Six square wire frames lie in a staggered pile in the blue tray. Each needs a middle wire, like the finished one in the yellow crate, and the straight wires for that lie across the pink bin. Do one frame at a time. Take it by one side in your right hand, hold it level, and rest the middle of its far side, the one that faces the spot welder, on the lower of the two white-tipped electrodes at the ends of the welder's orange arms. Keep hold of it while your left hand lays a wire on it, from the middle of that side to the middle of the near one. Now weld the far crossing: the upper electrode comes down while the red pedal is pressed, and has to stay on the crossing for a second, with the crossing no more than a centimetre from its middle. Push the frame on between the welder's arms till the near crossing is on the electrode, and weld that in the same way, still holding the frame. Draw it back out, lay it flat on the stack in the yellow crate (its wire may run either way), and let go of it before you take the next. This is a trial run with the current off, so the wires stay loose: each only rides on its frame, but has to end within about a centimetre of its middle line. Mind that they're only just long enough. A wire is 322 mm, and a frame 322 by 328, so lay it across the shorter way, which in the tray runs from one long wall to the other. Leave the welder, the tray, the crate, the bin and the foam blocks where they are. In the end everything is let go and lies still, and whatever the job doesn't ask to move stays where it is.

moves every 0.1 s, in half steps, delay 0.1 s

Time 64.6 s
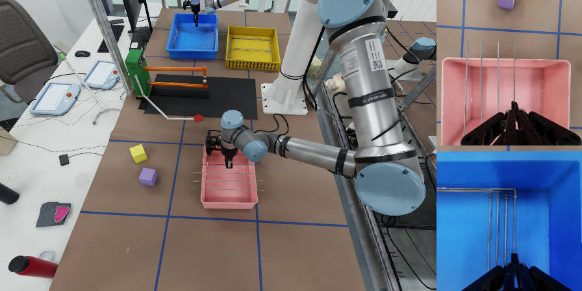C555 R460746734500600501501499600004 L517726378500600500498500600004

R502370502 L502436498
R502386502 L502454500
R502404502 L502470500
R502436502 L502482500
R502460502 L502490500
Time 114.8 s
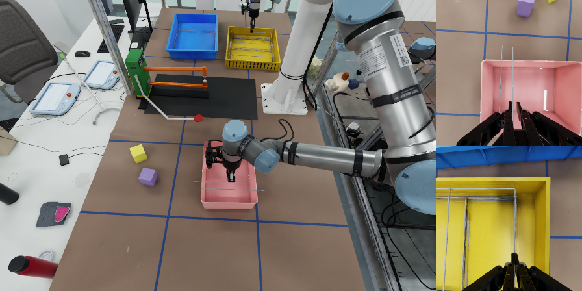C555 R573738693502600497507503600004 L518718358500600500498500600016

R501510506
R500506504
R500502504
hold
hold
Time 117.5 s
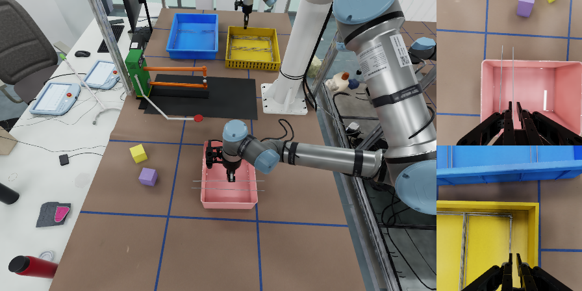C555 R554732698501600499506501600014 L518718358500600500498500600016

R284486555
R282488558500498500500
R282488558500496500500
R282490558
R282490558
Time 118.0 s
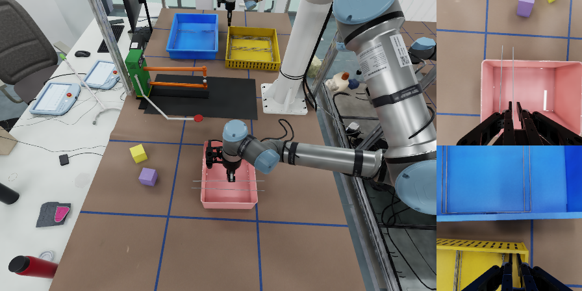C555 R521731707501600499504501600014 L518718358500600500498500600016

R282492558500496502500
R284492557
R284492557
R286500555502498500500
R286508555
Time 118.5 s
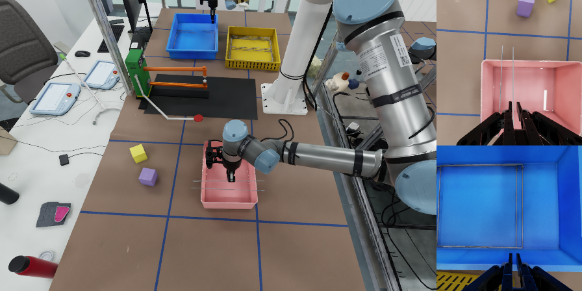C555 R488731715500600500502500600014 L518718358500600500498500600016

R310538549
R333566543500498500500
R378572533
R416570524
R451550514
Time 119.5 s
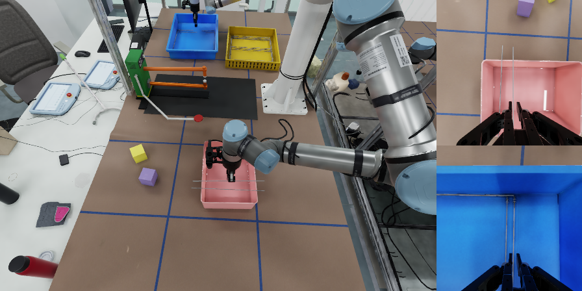C555 R459743723500600500501500600014 L518718358500600500498500600016

R502496500
R502496498
R502496498
R502496500
R504498502
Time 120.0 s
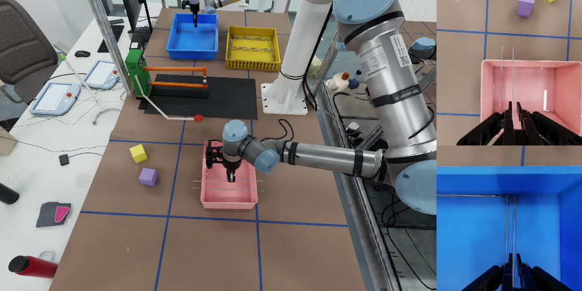C555 R459743722500600500501500600014 L518718358500600500498500600016

R502498504
hold
hold
hold
hold
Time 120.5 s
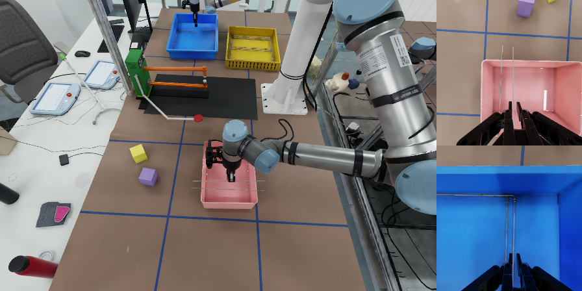C555 R460743723500600500501500600014 L518718358500600500498500600016

hold
R500512500 L500512500
R502522500 L500524500
R502540500 L500546500
R502556498 L500566498
R502556498 L500566498
R500552498 L500560498
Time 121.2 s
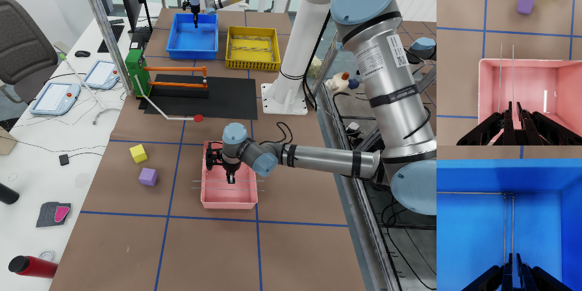C555 R460747723500600500501500600014 L518722358500600500498500600016

R500538496 L500542498
R498524496 L500526500
R498514496 L500514500
R497508494 L500508500
R497504494500500500486 L500502500500498500484
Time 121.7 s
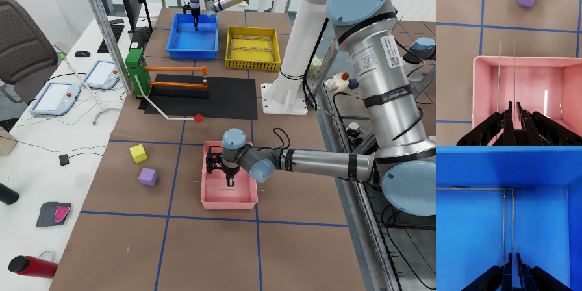C555 R460752724500600500501500600014 L518728358500600500498500600016

R499502494500500500486 L500500498500498500484
R500500496500500500486 L498500498500498500484
L498498498
R500488498 L498488500500500500490
R500474498 L500478500
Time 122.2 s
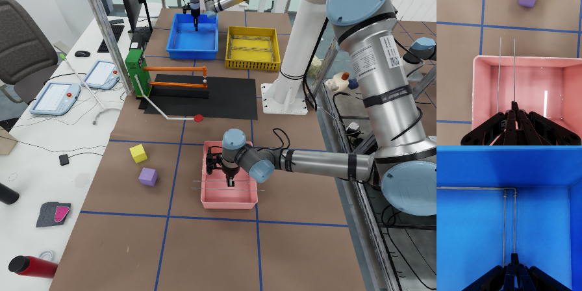C555 R460752723500600500501500600004 L518729358500600500497500600004

R500438500 L500456500
R502406504 L502434502
R503376506 L502432500
R503360506 L502436500
R505376506 L502454500
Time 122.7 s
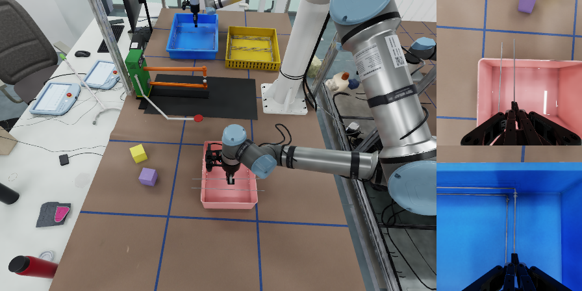C555 R459740722500600500501500600004 L518721358500600500498500600004

R505396506 L502472500
R504430504 L502484500
R504456504 L502492500
R502476504 L502496500
R503488506 L502496500
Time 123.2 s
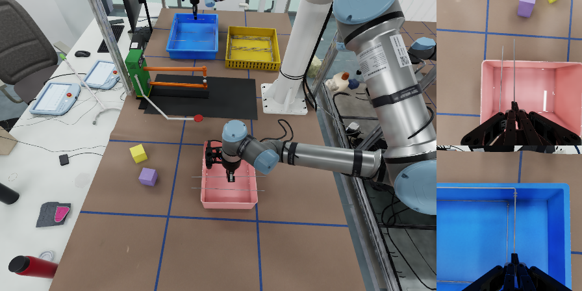C555 R460728722500600500501500600004 L518718358500600500498500600004

R503494506
R503496506
R503498506
R502498504
hold
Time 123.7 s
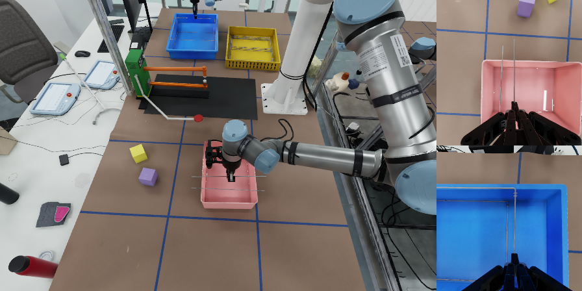C555 R460727723500600500501500600004 L518717358500600500498500600004

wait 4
R507498487
R516494474
R539484442500498500496
R562476410
R585470376500494500496
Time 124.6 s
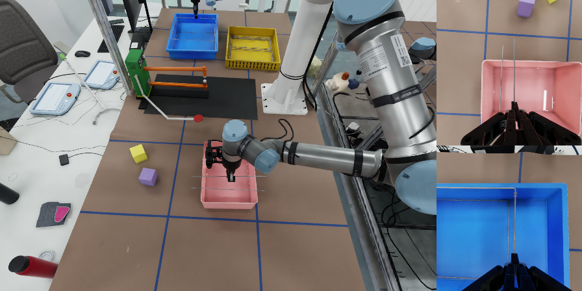C555 R462726720500600500501500600004 L518717358500600500498500600004

R603468352500494500496
R616474335500492500496
R625482324500492500496
R628488318500494500496
R630494316500494500496
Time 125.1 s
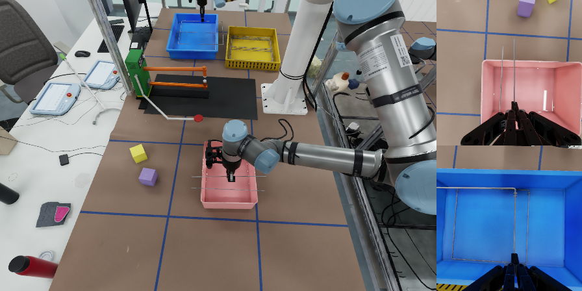C555 R479722696500600500498500600004 L518718358500600500498500600004

R630496316500494500496 L501500516
R628498314500494500496 L501500530
R628498314500494500496 L503498574
R628498312498494500496 L504496614500502502497
R626498312 L506496658
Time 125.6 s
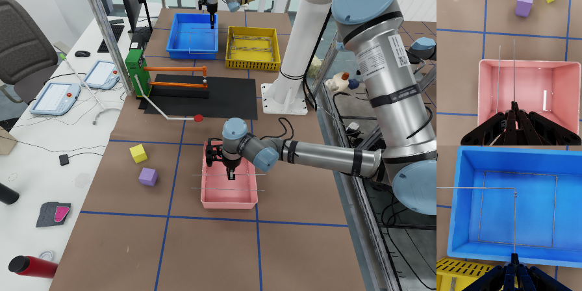C555 R498722668500600500495500600004 L518718363500600500498500600004

R626500312498494500496 L509494688
R624500310 L509494710500504502497
R621500308 L510494720
R617500307 L510492726500504500497
R613500305500502500496 L512492728500504500497
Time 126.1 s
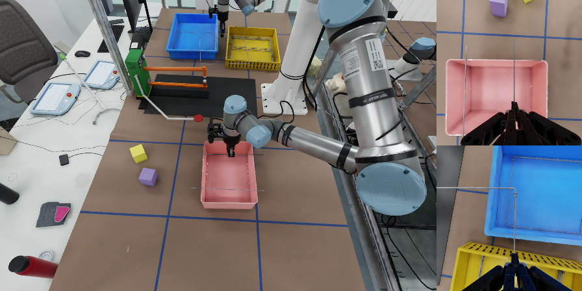C555 R514722642500600499492501600004 L519717389500600500499500600004

R607498302500506500496 L513492730500504500497
R600498296500508500496 L513492730500506500497
R590498291500510500496 L513492730
R579498288500512500496 L513492730
R563498284500514500496 L512492728502504502497
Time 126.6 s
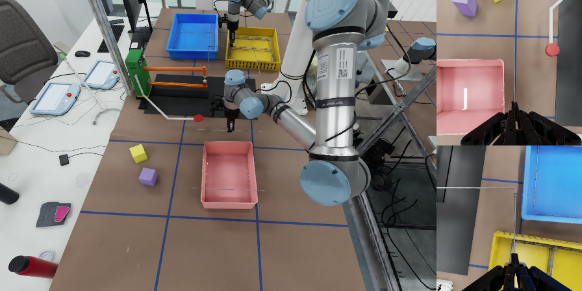C555 R531722609500600499496501600004 L520717427500600499502501600004

R551498281498516500496 L512490728
R533498280498514500496 L512492728500504502497
R519500281498514500496 L512492728
R493500312500512500496 L510494728500504500497
R470500344500508500496 L510494728
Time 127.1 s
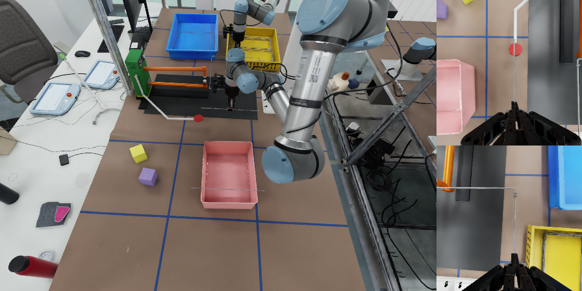C555 R536722576500600499503501600004 L522716462499600500504500600004

R456500393 L512504728500504500497
R448502434 L512512726
R459502466 L514526724
R470500483 L514538722
R483506491 L514536702
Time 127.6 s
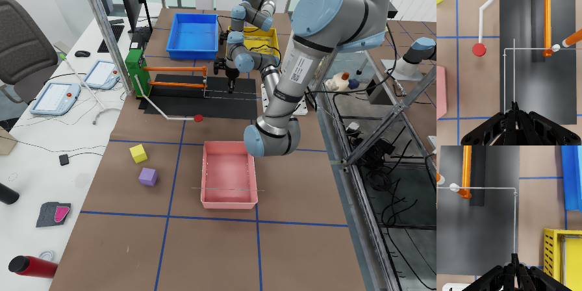C555 R531722564500600499506501600004 L523717493499600500505500600004

R490510497 L512530682
R496516498 L511522646
R496518498 L508518616
R498514498 L507518578
R500512498 L504522548
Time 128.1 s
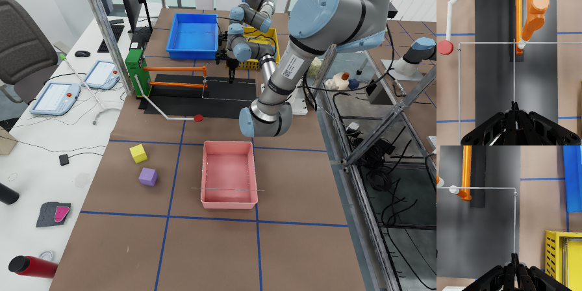C555 R529723563500600499506501600004 L525722520499600500506500600004

R500508498 L502518526
R502506498 L501514512
R502504498 L501508506
L500504502
hold
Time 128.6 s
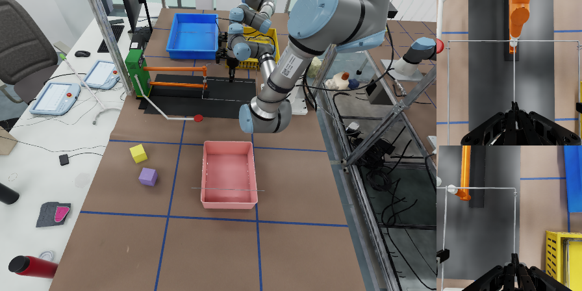C555 R529724563500600499506501600004 L525724523499600500506500600004

hold
hold
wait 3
L500498500500500500514
L500496500500500500511
L500498500500500500511
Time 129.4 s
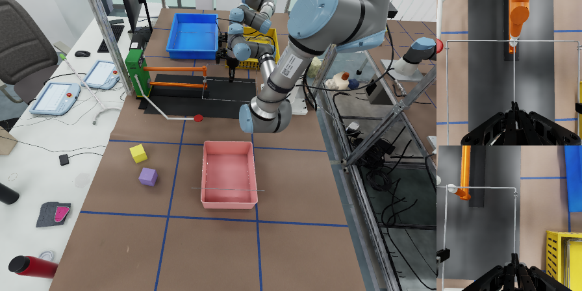C555 R529724563500600499506501600004 L525724523499600500506500600004

L500498500500500500511
L500484500500500500508
L500472500
L486454483
L473442466
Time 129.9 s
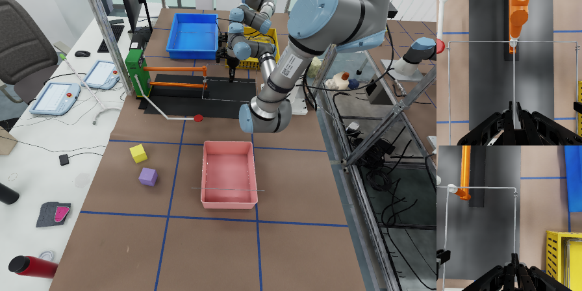C555 R529724563500600499506501600004 L525722523499600500506500600015

L445454427
L420470391
L399486358500500498493
L385496340500500498494
L376500328500500498491
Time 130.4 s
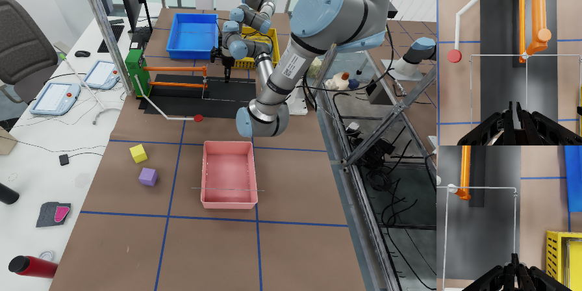C555 R529724563500600499506501600004 L516717511499600500506500600015

L372502323
L370504321500500500491
L369504319500502500495
L372518323500502500493
L374536325500500498494
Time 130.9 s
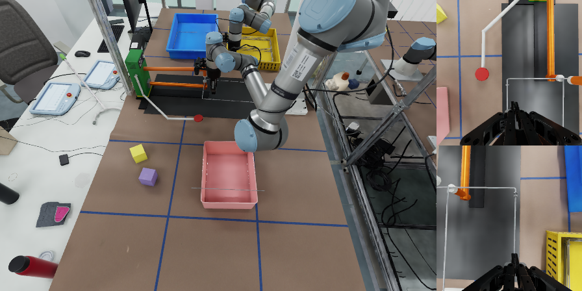C555 R529724563500600499506501600004 L497717485499600500506500600005

L390576345500500498495
L406612366
L433628402
L456632432
L474614458
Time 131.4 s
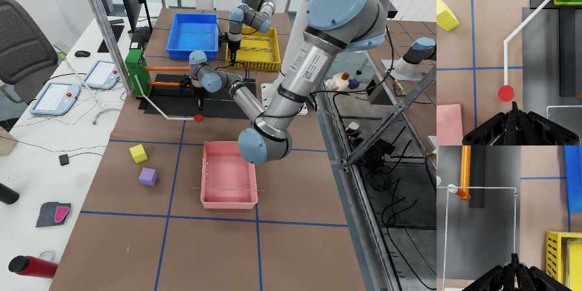C555 R529724563500600499506501600004 L482728464500600500506500600000

L488594475
L495566486
L499542490
L501526492
L501516494
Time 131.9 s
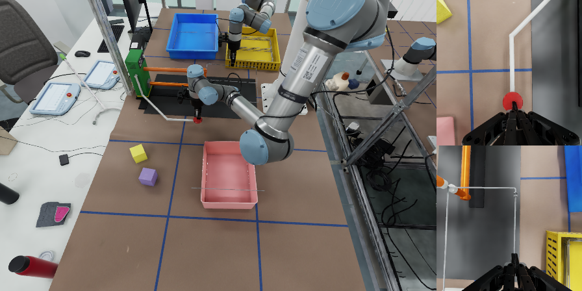C555 R529724563500600499506501600004 L479741461500600500506500600000

L501510494
L501508494
L502506496
L502504496
L502502498
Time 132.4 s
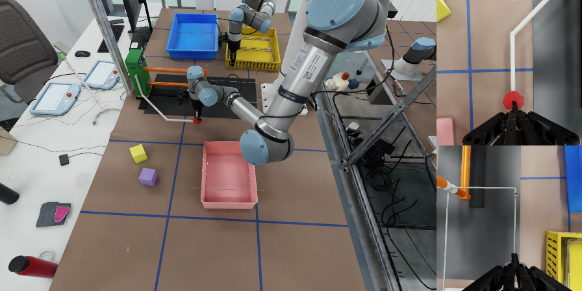C555 R529724563500600499506501600004 L479742460500600500506500600000

L502502498
L502502498
L502502498
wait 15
L502490498
L502476498
R494490501500502498496 L502464498
R490478501500500496496 L500452500
R454478502 L498458500
R418480503 L498470500
R368486506 L498480500
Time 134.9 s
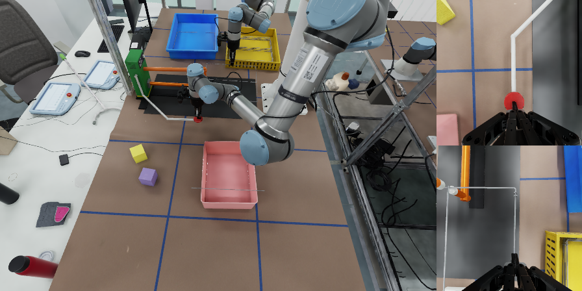C555 R526722563501600499506501600004 L479737460500600500506500600000

R330492509 L498488500
R302494512 L498490500
R286494511 L498492502
R278496514 L498494502
R274496514 L498496502
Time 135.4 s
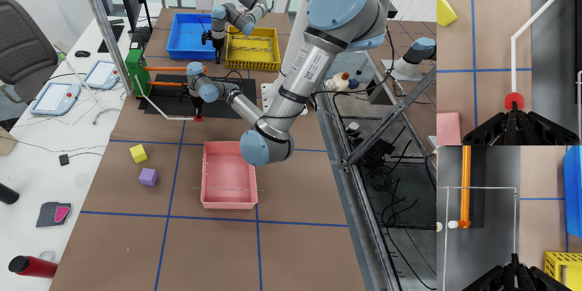C555 R499722565502600499506501600004 L479736460500600500506500600000

R272496514
R272494514
R284494513
R294494512
R334494509
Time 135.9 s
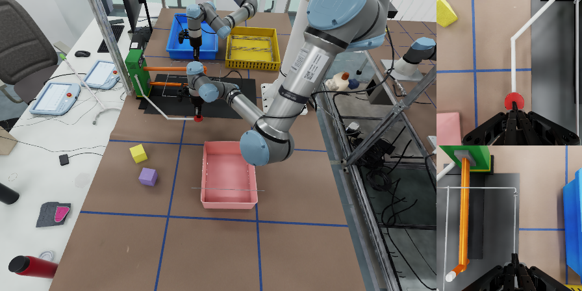C555 R466722567502600499506501600004 L479736460500600500506500600000

R368494508
R414494506
R448494503
R472500501
R484506499
